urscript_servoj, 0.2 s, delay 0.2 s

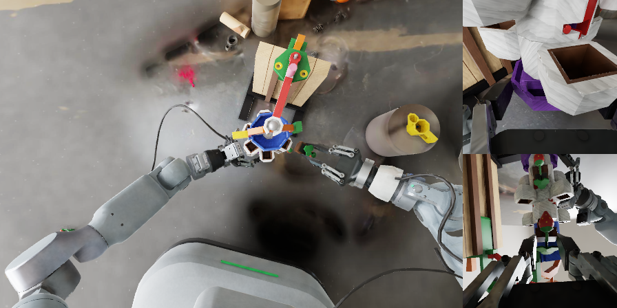R joints -51 32 -16 97 -143 -7 40, 377 -67 295, 21 91 -37, -97 24 3, 28. L joints 62 -56 15 -71 -20 -21 20, 396 39 107, 54 -76 -35, -82 -58 -1, 84. Camera 289 69 967, 5 7 -100, 23 -97 -5
servoj([-0.8940, 0.5659, -0.2840, 1.6875, -2.4938, -0.1135, 0.7021]) # right
rq_move(186) # right
servoj([1.0812, -0.9820, 0.2569, -1.2395, -0.3545, -0.3648, 0.3576]) # left
rq_move(44) # left

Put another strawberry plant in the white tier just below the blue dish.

servoj([-0.8276, 0.5930, -0.3072, 1.7002, -2.5761, -0.0610, 0.7269]) # right
rq_move(255) # right
rq_move(147) # left
